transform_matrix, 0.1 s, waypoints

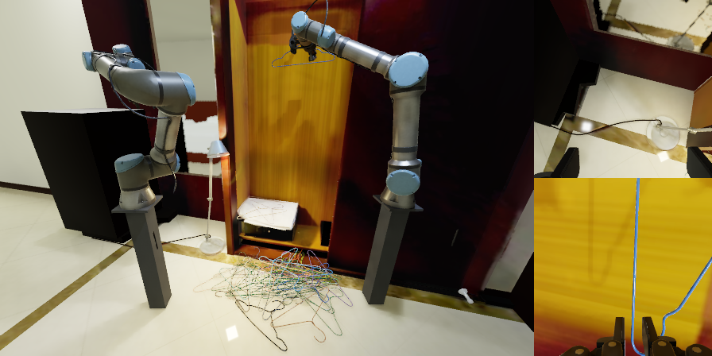R 416 -257 1375, 87 -43 -26, 29 0 96, 18. L 380 710 1082, 49 0 -87, 1 -100 0, 88. Camera -946 46 1149, 93 -3 -35, -3 -100 1
right matrix: 0.409 0.287 0.866 0.416 0.904 0.003 -0.428 -0.257 -0.126 0.958 -0.258 1.375; gripper: 0.018
left matrix: 0.873 0.007 0.488 0.380 0.007 -1.000 0.003 0.710 0.488 0.001 -0.873 1.082; gripper: 0.088

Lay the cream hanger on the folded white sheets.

right matrix: 0.378 0.433 0.819 0.357 0.922 -0.095 -0.376 -0.196 -0.085 0.897 -0.435 1.265; gripper: 0.017
